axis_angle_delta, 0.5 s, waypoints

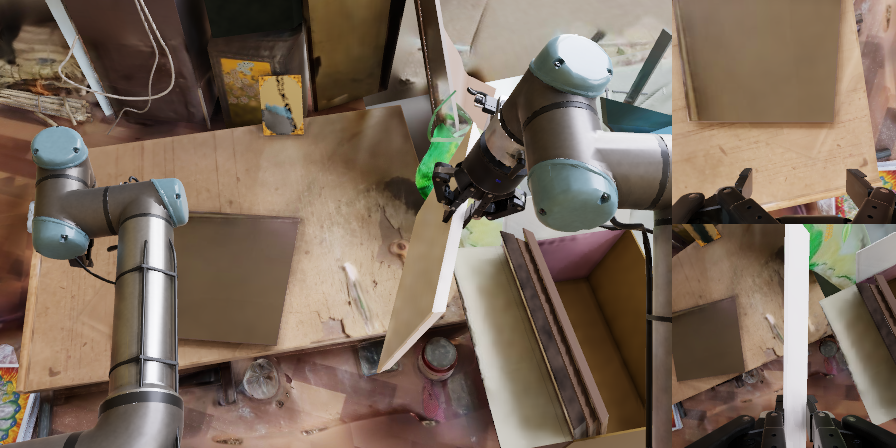R 498 -179 513, 7 20 -98, -41 -89 -21, 21. L 714 442 240, 5 17 -98, -97 25 0, 87. Camera 69 74 1231, 52 -9 -85, -17 -99 0

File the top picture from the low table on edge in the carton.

right position: -4.0 -19.1 4.1; rotation: -0.48 0.19 0.86 19.9; gripper: 0.0
left position: 0.0 0.0 0.0; rotation: -0.04 0.24 0.97 0.1
